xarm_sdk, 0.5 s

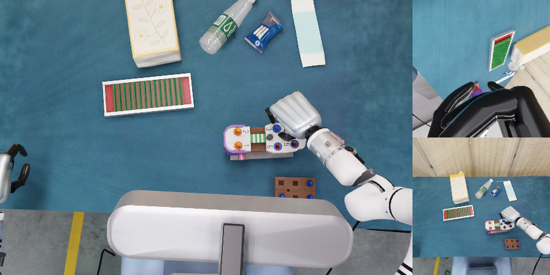R 428 -168 128, -26 40 -88, 84 54 0, 27, tips -22 102 113, -42 124 138, -43 79 92, -54 79 74, -68 84 61. L 320 420 187, 42 -61 -67, 88 9 47, 17, tips 28 98 114, 53 115 133, 49 78 87, 63 78 74, 72 83 55. Camera 209 1 1117, 19 1 -98, 3 -100 0
right.set_servo_cartesian([428.0, -167.6, 128.5, -179.8, -28.7, 122.6])
right.set_gripper_position(222)
right.move_thumb(-22.4, 101.9, 113.1)
right.move_index(-41.6, 123.5, 137.7)
right.move_middle(-42.7, 79.3, 92.4)
right.move_ring(-54.3, 78.9, 74.2)
right.move_little(-68.4, 84.2, 61.4)
left.set_servo_cartesian([320.2, 419.6, 186.6, 145.1, 35.0, 74.2])
left.set_gripper_position(145)
left.move_thumb(28.4, 97.6, 114.1)
left.move_index(52.9, 114.8, 133.2)
left.move_middle(49.4, 78.0, 86.6)
left.move_ring(63.3, 78.2, 73.9)
left.move_little(72.2, 83.5, 54.6)

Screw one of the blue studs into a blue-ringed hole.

right.set_servo_cartesian([429.8, -169.8, 118.6, -180.0, -27.9, 137.4])
right.set_gripper_position(272)
right.move_index(-41.6, 123.4, 137.6)
right.move_ring(-54.2, 78.9, 74.1)
left.set_servo_cartesian([320.3, 419.4, 186.7, 145.0, 35.0, 74.2])
left.set_gripper_position(155)
left.move_thumb(28.1, 98.0, 113.5)
left.move_index(52.8, 114.4, 133.0)
left.move_ring(63.2, 78.2, 73.8)
